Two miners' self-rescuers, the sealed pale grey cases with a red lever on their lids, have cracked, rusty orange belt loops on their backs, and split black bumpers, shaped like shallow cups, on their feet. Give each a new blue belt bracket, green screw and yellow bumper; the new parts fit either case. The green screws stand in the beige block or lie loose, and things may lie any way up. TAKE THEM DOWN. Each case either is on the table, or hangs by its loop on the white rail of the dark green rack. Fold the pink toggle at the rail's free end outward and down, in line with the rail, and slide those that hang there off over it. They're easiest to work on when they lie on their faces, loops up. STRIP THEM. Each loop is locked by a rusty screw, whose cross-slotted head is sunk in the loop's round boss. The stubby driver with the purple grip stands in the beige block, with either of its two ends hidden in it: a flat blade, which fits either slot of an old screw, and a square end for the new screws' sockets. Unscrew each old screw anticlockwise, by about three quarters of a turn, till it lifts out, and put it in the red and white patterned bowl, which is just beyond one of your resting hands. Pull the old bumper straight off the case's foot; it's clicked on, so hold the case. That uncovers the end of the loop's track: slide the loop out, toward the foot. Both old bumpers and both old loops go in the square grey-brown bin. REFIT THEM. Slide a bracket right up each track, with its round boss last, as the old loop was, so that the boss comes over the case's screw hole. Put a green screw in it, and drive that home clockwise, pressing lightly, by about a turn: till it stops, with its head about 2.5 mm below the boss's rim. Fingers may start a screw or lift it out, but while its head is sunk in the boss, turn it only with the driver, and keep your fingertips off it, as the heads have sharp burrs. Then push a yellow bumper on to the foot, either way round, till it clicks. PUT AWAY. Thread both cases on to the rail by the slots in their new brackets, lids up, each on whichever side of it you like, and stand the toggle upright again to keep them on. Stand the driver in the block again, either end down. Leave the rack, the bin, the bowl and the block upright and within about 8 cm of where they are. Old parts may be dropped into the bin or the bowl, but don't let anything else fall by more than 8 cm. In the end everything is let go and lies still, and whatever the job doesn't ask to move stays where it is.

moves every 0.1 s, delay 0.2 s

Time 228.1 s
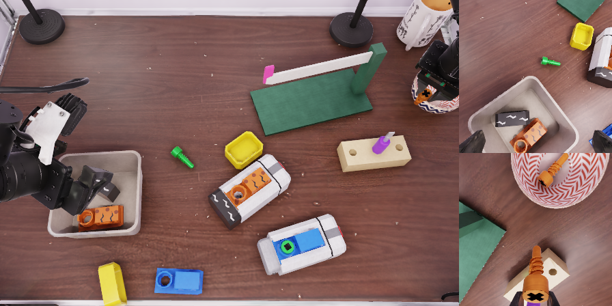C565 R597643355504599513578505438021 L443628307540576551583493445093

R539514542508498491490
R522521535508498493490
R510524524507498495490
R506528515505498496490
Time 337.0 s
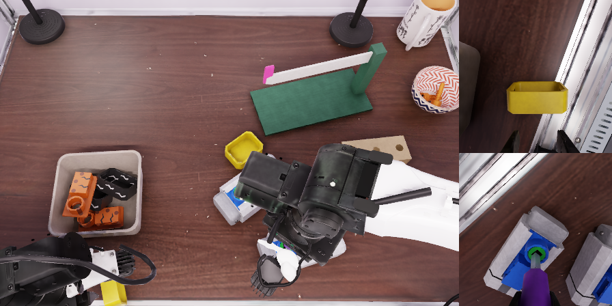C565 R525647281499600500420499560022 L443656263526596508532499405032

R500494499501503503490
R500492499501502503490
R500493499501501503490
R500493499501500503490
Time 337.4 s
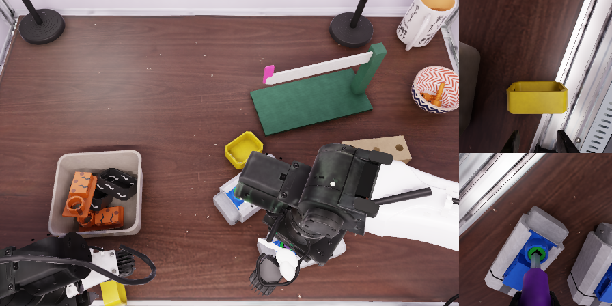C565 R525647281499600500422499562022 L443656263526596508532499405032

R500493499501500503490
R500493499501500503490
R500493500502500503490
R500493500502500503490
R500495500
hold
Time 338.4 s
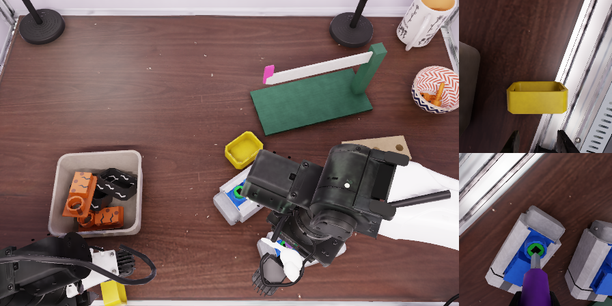C565 R525644281496600501422496562022 L443656263526596508532499405032

hold
R500502500
R500503500499500498490
R499505500
R499506501
R499507500499500497490
R499507500498500497490
R499508501499500497490
R499507501499500497490
R498506501
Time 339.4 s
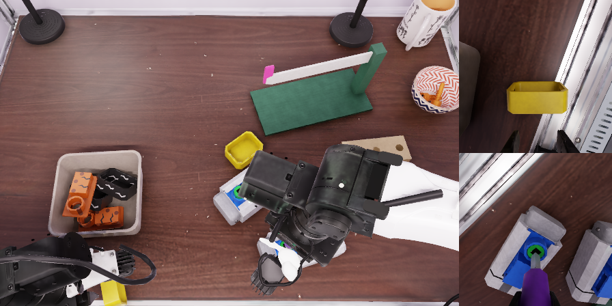C565 R525646281497600501422498563022 L443656263526596508532499405032

R498507501498500497490
R498509501498500497490
R497510501498500497490
R497511500498500496490
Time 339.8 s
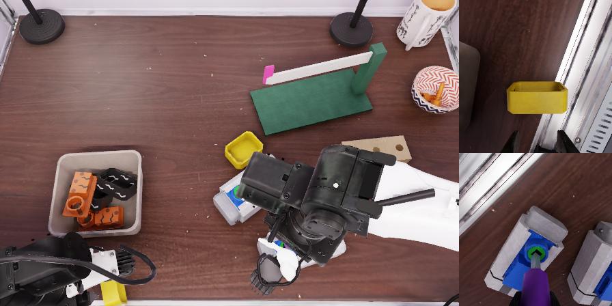C565 R525647281498600500422499563022 L443656263526596508532499405032

R497511500498500496490
R497511500498500497490
R498511501498500497490
R498511501498500497490
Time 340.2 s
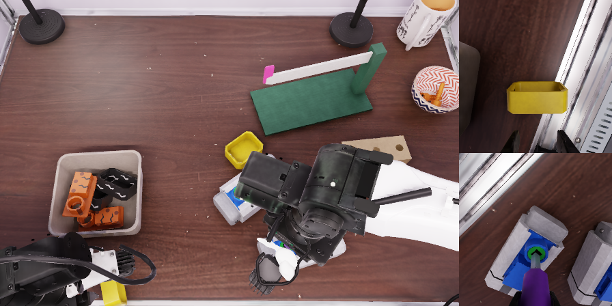C565 R525647281499600500422499563022 L443656263526596508532499405032

R498511500498500497490
R497511500498500497490
R497511500498500497490
R497511500498500497490
R498511500498500497490
R498511500498500497490
R498511500498500497490
R498511500498500497490
R498511500
R498509500499500498490
R498507500
R499502500500500501490
R500497500501500502490
R500495500501500503490
R500493500501500503490
R500494500501500503490
R500494499
R500494500
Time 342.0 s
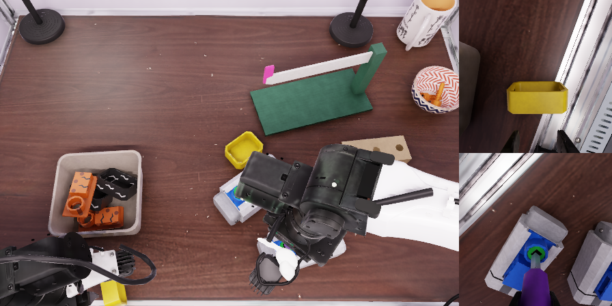C565 R525646281498600500422499563022 L443656263526596508532499405032

R500494499
R500495500
R500495499
R500495500
R500497499
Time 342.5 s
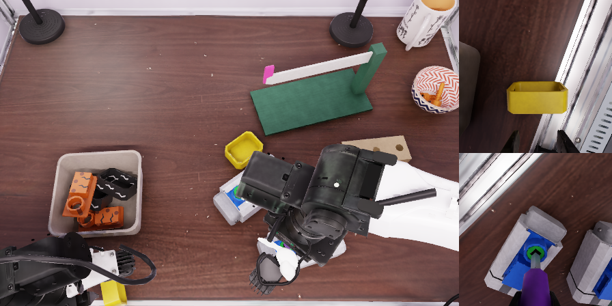C565 R525646281497600501422497563022 L443656263526596508532499405032

hold
hold
hold
hold
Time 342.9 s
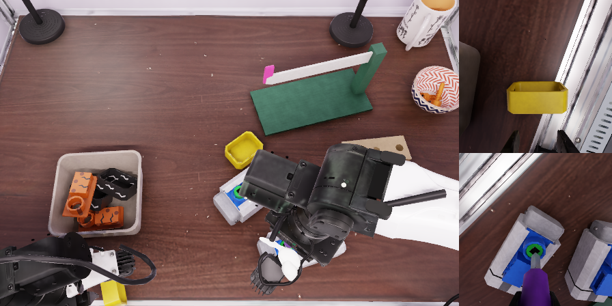C565 R525645281496600501422496563022 L443656263526596508532499405032

hold
R501502500
R501503500
R500504500499500499490
R499504500
R498504501499500498490
R498505501
R498506501
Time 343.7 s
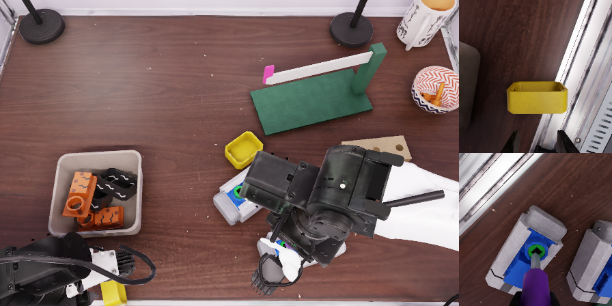C565 R525645281497600501422497563022 L443656263526596508532499405032

R497508501
R498509502499500497490
R497511502498500496490
R497513502498500495490
R497512501498500496490
R497511502498500496490
R497511502498500496490
R497511502499500496490
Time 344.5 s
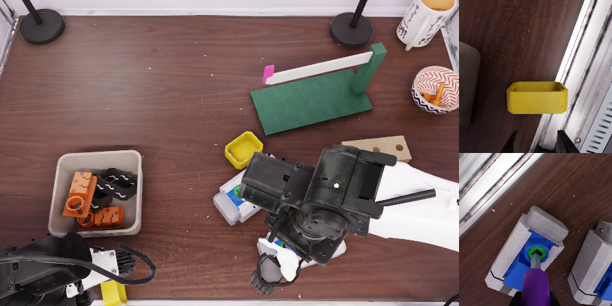C565 R525647281498600500422498563022 L443656263526596508532499405032

R497511502499500496490
R497511502499500497490
R497511501498500497490
R497511501498500497490
R497511501499500497490
R497510502499500497490
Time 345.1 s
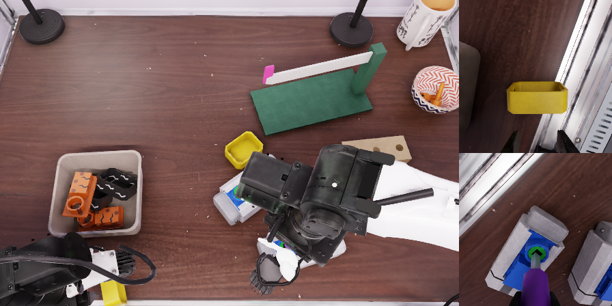C565 R525647281499600500422499563022 L443656263526596508532499405032

R497511501
R498511501
R497511501
R498511501
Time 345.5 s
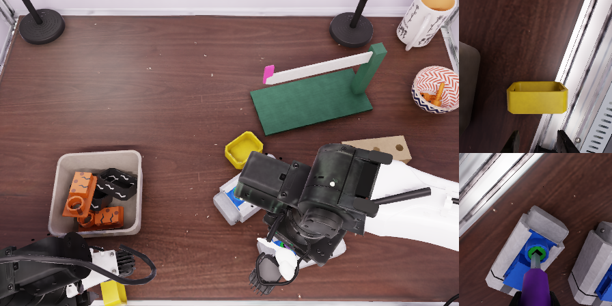C565 R525647281499600500422500563022 L443656263526596508532499405032

R498511501
R498509501499501498490
R498507501499501499490
R499502501500502501490
R499497500501502502490
R500495500501502503490
R500493500502502503490
R500494500502501503490
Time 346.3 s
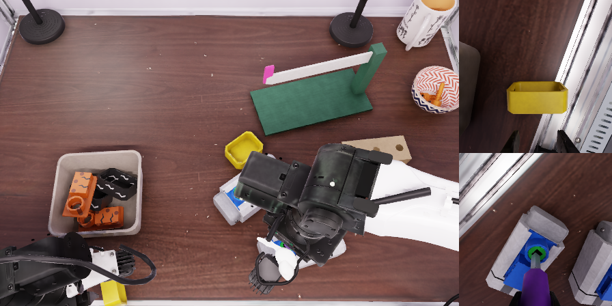C565 R525647281499600500423500564022 L443656263526596508532499405032

R500494500502501503490
R500494500
R500494500
R500493500
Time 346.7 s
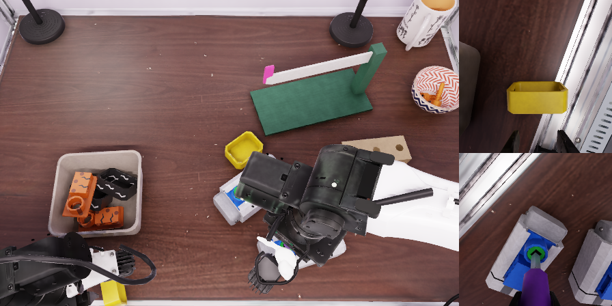C565 R525647281498600500424499565022 L443656263526596508532499405032

R501494500
R501496500
hold
hold
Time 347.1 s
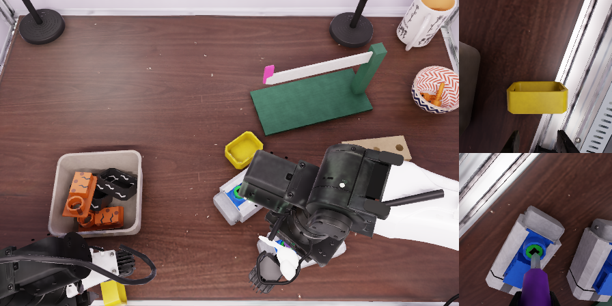C565 R525645281496600501424496565022 L443656263526596508532499405032

R500502500
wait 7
R500502500
R500503500
R500504500499500499490
R500504500
R499505500499500498490
R499506499
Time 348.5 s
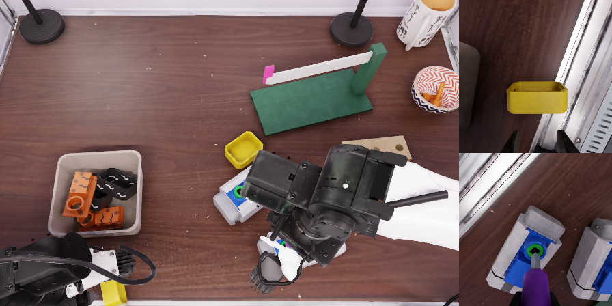C565 R525645281496600501424496565022 L443656263526596508532499405032

R499507499498499497490
R499506500
R499505500
R498505500499500498490
R498506500
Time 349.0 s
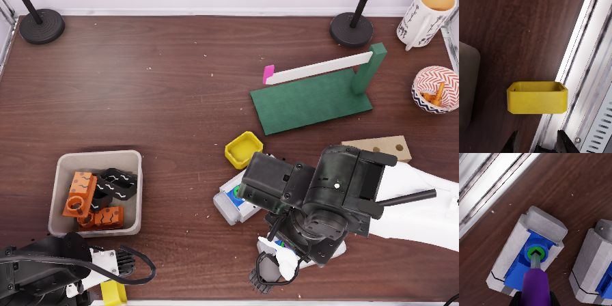C565 R525647281498600500424498565022 L443656263526596508532499405032

R498508500498499497490
R498507501499500497490
R498506501
R498502501
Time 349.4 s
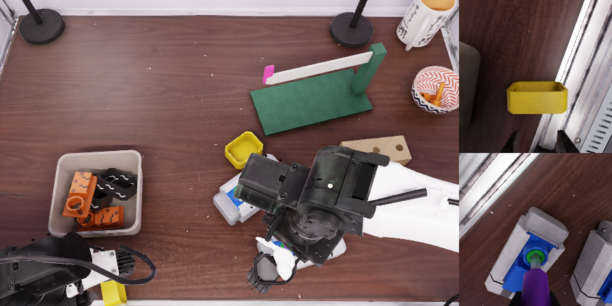C565 R525649281500600499424500565022 L443656263526596508532499405032

R498501501
R498501501
R498501501
R498501501
R498501501
R498501501
R499501501
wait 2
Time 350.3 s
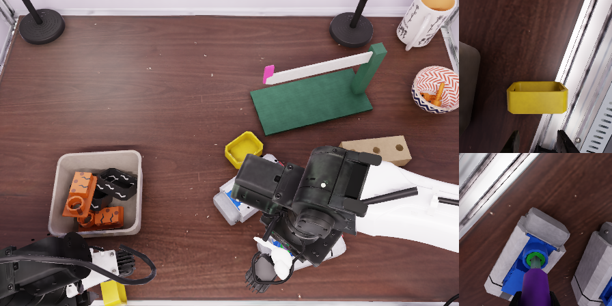C565 R525649281501600499424501565022 L443656263526596508532499405032

hold
R500501501500512499490
R500502501500525499490
R501502500500545499490
R501502500500559499490
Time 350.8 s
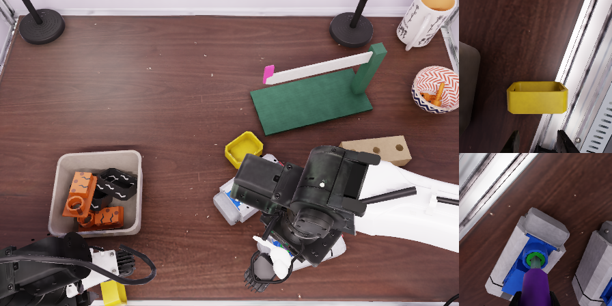C565 R524649281501600499429502571022 L443656263526596508532499405032

R502503500500569499490
R502503500501573498490
R501503499501574498490
R501503498501574498490
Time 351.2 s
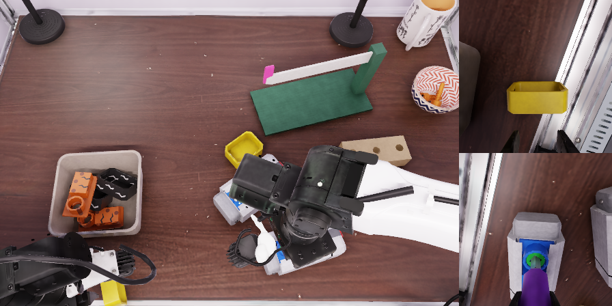C565 R524649281501600499478502598022 L443656263526596508532499405032

R501503499501575498490
R501503499501575498490
R501503499501570498490
R501504499501566498490
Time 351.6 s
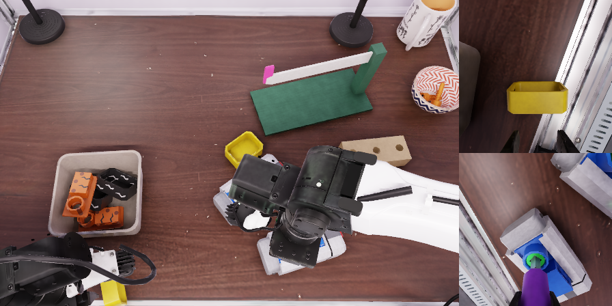C565 R524649281502600499546501589022 L443656263526596508532499405032

R501504499501547498490
R502504500501531498490
R502504500501516498490
R503504501500507498490
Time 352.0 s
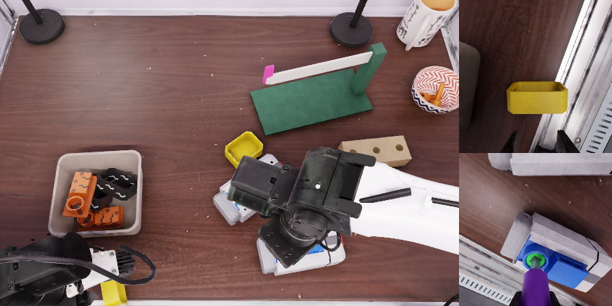C565 R523649280501600499582500557022 L443656263526596508532499405032

R503504500500504498490
R504503501500502498490
R503503500
R503504500
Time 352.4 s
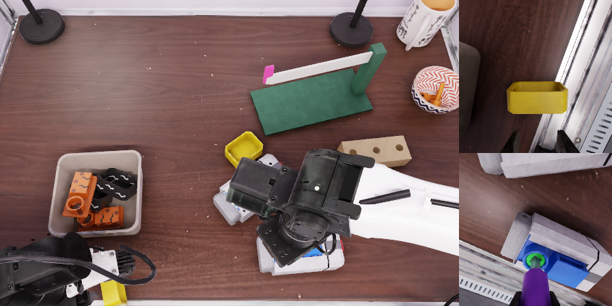C565 R522649280501600499585500553022 L443656263526596508532499405032

R503503500
R503503500
R503503501
R503503501
R503503501
R502503501
R502503501
R502503501
R502503501
R503503501500493499490
R503503501500486499490
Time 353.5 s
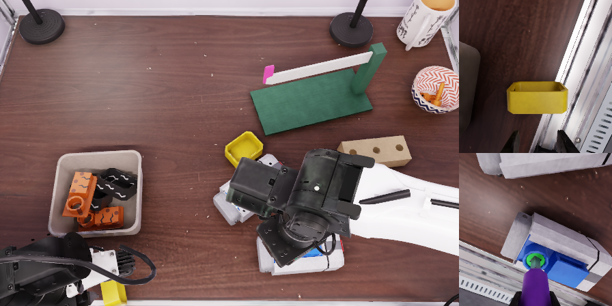C565 R522649280501600499585500553022 L443656263526596508532499405032

R504500501501483500490
R505496502501482501490
R506491501502487503490
R507485501503492504490
R507483500503495505490
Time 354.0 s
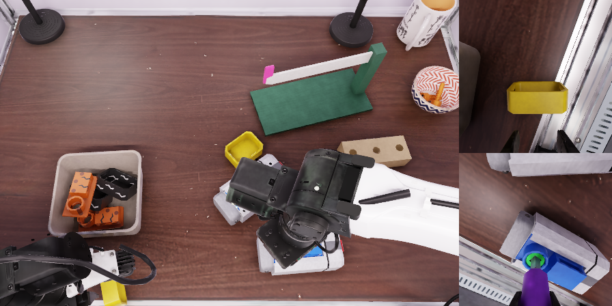C565 R522649280501600499579500562022 L443656263526596508532499405032

R507480501503496506490
R506481501503496506490
R506481501503496505490
R506483501503496505490
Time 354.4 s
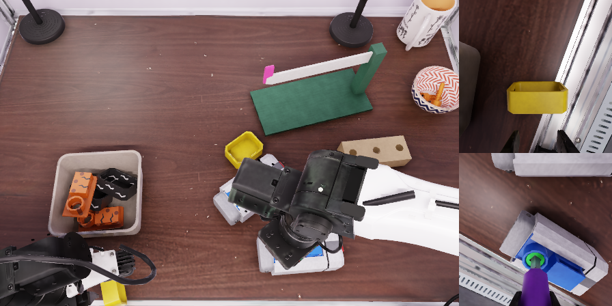C565 R523649280499600500578501563022 L443656263526596508532499405032

R505485501502496504490
R505485501502497504490
R505485501502497504490
R505486501502497503490
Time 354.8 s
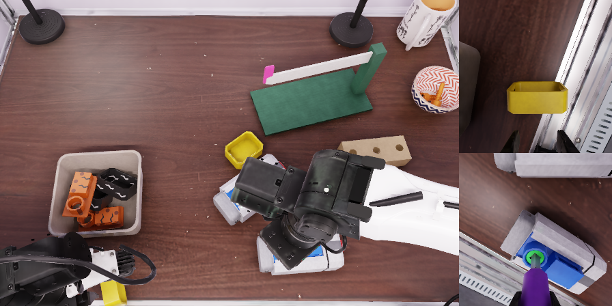C565 R523648280499600500577501563022 L443656263526596508532499405032

R504490501502498502490
R502497499
R500502499
R499503499
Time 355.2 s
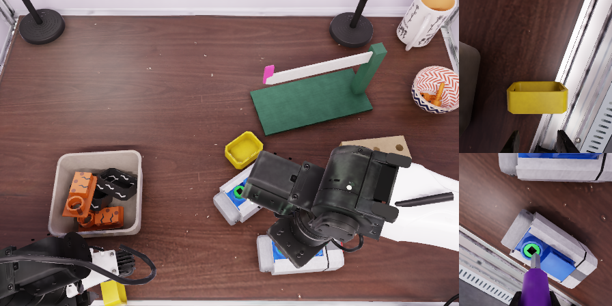C565 R524644281495600503576502565022 L443656263526596508532499405032

R498502499
R498502499
R498502499
R498502499
R499502499
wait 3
R501496499500498501490
R503490498501495503490
R498484506502483503490
R492478514503471503490
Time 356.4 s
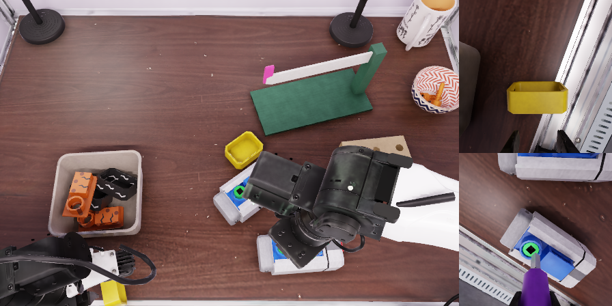C565 R524644281495600503575502566022 L443656263526596508532499405032

R480475528504457502490
R468476541503449500490
R461483549503447498490
R461489549502448496490
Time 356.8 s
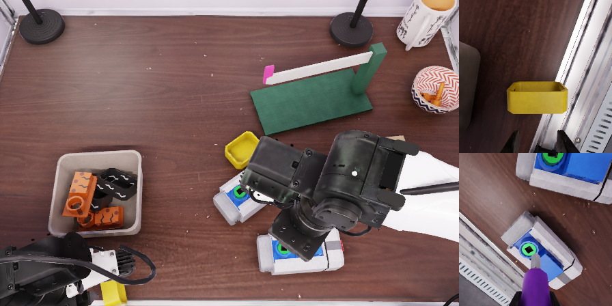C565 R520638287493600504552500585022 L443656263526596508532499405032

R467493539502459497490
R472496530501470499490
R486501516500483499490
R493503510500493499490
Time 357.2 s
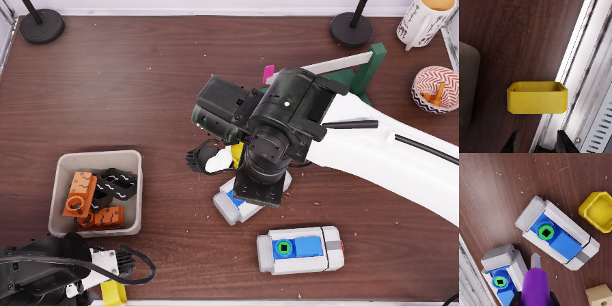C565 R506638302493600504515497599022 L443656263526596508532499405032

R499500506
R499496505
R498494505
R498494505
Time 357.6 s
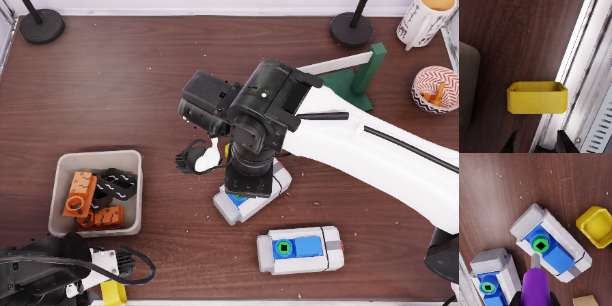C565 R505640303496600503509498600022 L443656263526596508532499405032

R498494505
R498494505
R498495505
R499497503
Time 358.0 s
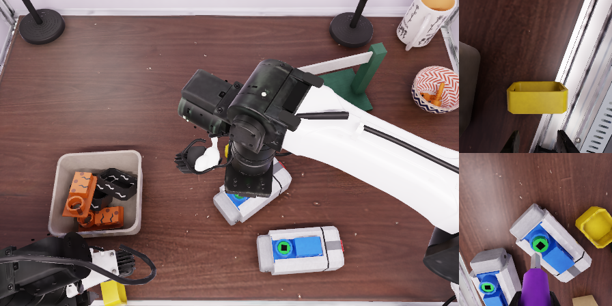C565 R504639303495600503509497600022 L443656263526596508532499405032

hold
hold
hold
R499502500
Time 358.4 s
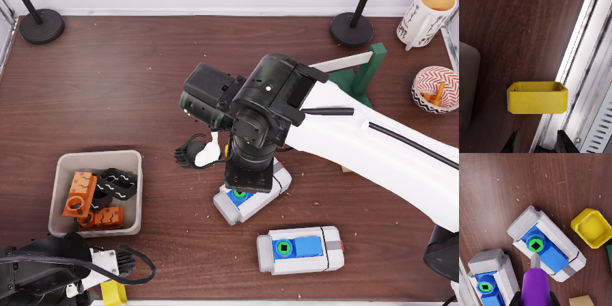C565 R504639304494600504509497600022 L443656263526596508532499405032

R499503500
R499505500499500499490
R499507501499499498490
R500510501498499498490
R500510501499500498490
R500506501
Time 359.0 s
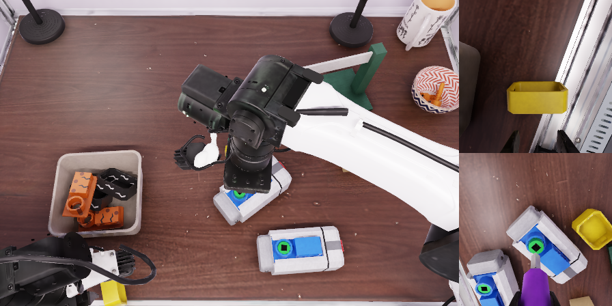C565 R504641305496600503508498600022 L443656263526596508532499405032

R501505501499500499490
R501505500
R501504500
hold
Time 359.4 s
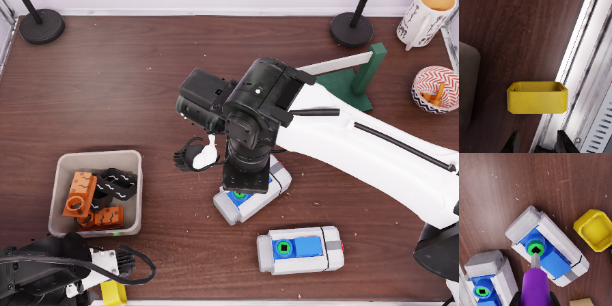C565 R504642305497600502508498600022 L443656263526596508532499405032

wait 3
R500502500
R500503500
R500504500499500499490
R501506500
R501507500
R500507500499500498490
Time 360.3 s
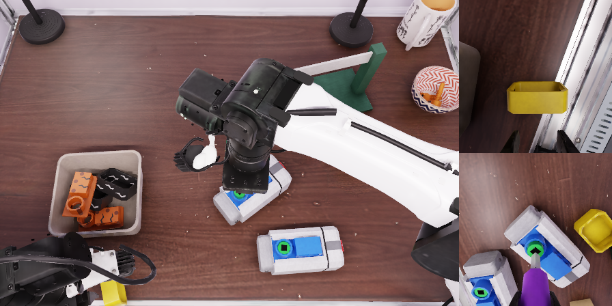C565 R504643305497600502508499600022 L443656263526596508532499405032

R500506499
R500508499
R499508500499500498490
R499507500
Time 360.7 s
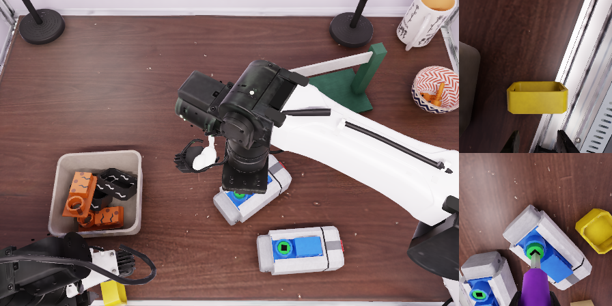C565 R504645305499600501508499600022 L443656263526596508532499405032

R499508500
R499506500
R499503500
hold
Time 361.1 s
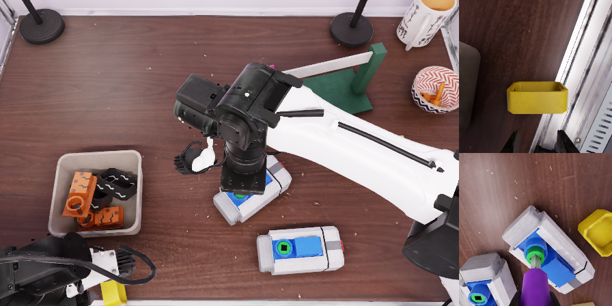C565 R504647305500600500508500600022 L443656263526596508532499405032

hold
R500503500500505499490
R500504500499509499490
R499505499499528498490
R498505497500545498490
R498505497500560498490
